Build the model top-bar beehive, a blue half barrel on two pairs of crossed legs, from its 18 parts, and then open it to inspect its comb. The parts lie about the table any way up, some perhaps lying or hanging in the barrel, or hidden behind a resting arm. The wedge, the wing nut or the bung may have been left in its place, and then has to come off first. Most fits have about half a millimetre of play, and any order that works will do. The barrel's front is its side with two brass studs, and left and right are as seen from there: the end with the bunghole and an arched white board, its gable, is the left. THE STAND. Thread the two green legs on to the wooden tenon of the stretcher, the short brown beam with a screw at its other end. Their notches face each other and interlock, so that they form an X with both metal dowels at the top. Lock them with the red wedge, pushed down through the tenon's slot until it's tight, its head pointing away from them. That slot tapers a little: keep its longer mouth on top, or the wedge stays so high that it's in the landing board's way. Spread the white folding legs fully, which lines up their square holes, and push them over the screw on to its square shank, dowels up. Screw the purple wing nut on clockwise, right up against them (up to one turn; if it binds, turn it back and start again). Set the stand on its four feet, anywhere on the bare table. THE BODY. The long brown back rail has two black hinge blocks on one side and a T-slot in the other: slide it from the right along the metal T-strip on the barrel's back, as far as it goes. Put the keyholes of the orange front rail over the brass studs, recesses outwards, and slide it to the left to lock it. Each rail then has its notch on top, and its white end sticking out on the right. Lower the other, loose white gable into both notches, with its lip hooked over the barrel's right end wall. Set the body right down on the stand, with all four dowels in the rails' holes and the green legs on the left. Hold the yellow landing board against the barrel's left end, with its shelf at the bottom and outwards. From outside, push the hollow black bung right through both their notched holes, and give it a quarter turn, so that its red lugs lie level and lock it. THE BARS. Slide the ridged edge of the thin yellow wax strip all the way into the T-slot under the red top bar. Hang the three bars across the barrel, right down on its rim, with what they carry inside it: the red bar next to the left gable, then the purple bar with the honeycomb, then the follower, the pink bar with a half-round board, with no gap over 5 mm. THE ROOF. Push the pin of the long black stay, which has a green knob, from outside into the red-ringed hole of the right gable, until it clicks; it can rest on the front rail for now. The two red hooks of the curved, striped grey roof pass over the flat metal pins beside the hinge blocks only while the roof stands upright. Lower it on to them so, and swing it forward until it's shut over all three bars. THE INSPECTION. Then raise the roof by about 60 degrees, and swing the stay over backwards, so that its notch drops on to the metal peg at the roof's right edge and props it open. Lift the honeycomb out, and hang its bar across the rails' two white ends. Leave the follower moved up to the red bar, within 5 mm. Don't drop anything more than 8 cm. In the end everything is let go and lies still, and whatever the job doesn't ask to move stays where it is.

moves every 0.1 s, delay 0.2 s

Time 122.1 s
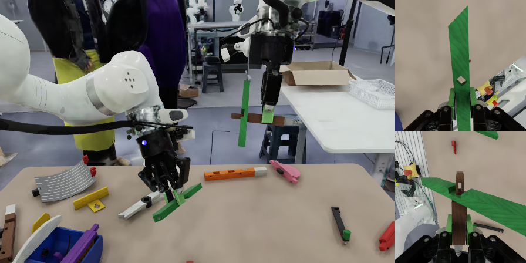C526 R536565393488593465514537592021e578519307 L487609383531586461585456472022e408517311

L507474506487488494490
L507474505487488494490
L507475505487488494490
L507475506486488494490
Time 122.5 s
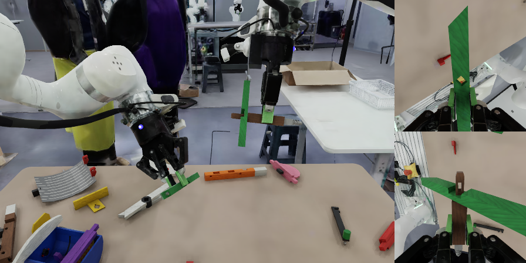C526 R536565393488593465514537592021e578519307 L490598385548573452584445500022e407519315

L507475506487488494490
L507475507487488493490
L508475506487488493490
L508475505487488494490
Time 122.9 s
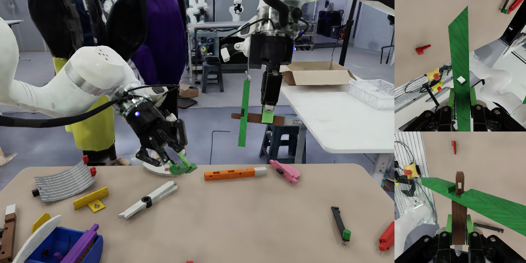C526 R536565393488593465514537592021e578519307 L493588388563559449576441527022e405519317

L509476505487488494490
L509475505488488494490
L509476505488488494490
L510476506488488494490
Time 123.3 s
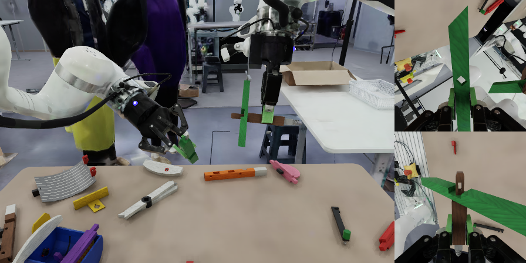C526 R536565393488593465514537592021e578519307 L497578391576543452565443551022e403519316

L511477505487488493490
L512478505487487494490
L512477504488487494490
L514477503488487494490
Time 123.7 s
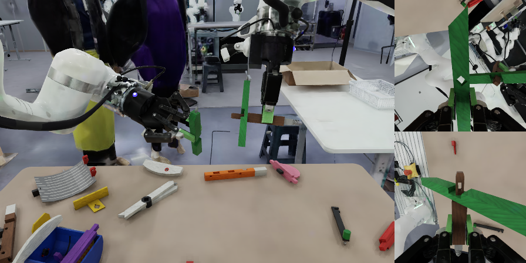C526 R536565393488593465514537592021e578519307 L501569394587528460549450572022e402517313

L514479504487487494490
L515481504488488494490
L516480503488488494490
L515487501492492496490
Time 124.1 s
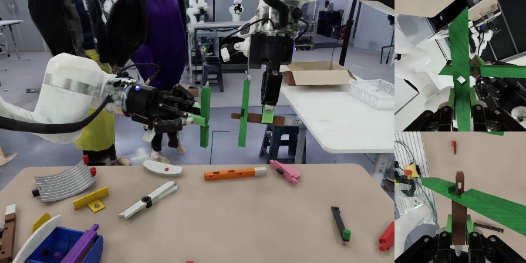C526 R536565393488593465514537592021e578519307 L507561395595514473530462587022e402515308

L511495499497496498490
L508497500
L507497501499498499490
L508497500
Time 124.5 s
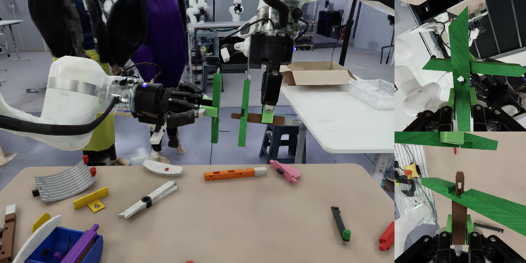C526 R536565393488593465514537592021e578519307 L511557395597509480522468592022e403513304

L508497499499498499490
L507497499498499499490
L505498500
L502498500
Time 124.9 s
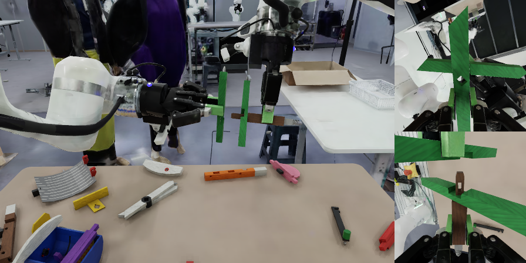C526 R536565393488593465514537592021e578519307 L514557395598508482520470593022e403513304

L500498501
hold
hold
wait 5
L504499501501499500490
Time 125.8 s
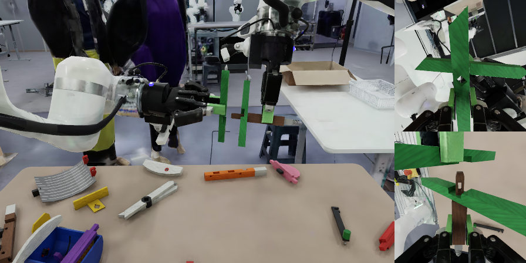C526 R536565393488593465514537592021e578519307 L515556395598508482520470593022e404513304

L507499501
L507499501501498500490
L506500500
L506501500
L507501499
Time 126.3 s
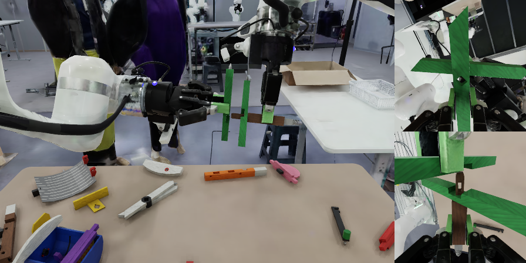C526 R536565393488593465514537592021e578519307 L517556395598508483518469593022e404513304

L505501500
hold
hold
hold
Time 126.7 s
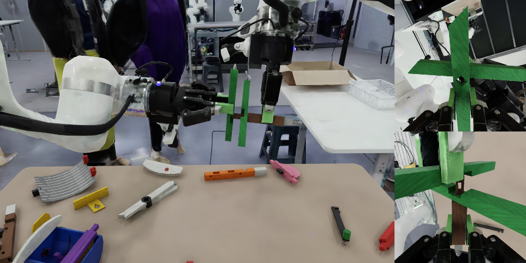C526 R536565393488593465514537592021e578519307 L519556395598508483518469593022e404513304

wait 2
L502500500
L503500499
L505500499
L505501500
L505501500
L504500500
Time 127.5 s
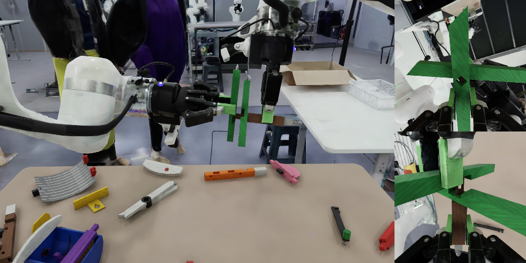C526 R536565393489593465514537592021e578519307 L521556395598508484518469593022e405514304

L503500500
hold
hold
hold
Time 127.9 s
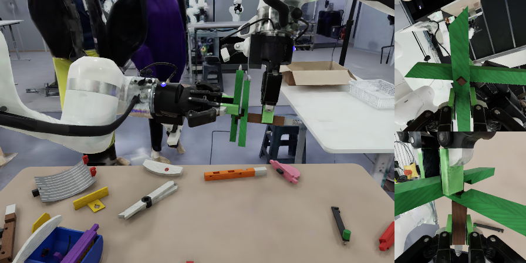C526 R536565393489593465514537592021e577519307 L522556395598508484518469593022e405514305

L504500499
L507501499
L507501499
L506500500
L506500499
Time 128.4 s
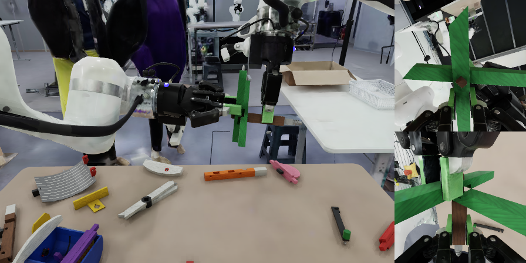C526 R536565393489593465514537592021e578519307 L524556394598508484518469593022e406514305

L507500499
L506500499
L505500500
L503500500
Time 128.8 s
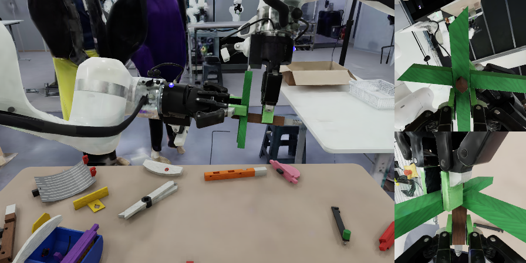C526 R536565393488593465514537592021e578519307 L526556394598508484518469593022e406514306

hold
hold
hold
L501500500500500500514
L501500500500500500512
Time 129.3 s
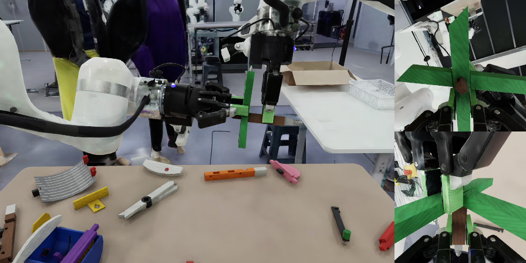C526 R537565393489593465514537592021e577519307 L526556394598508484518469593022e406514306

L501500500500500500512
L500500500500500500505
R503500501
hold
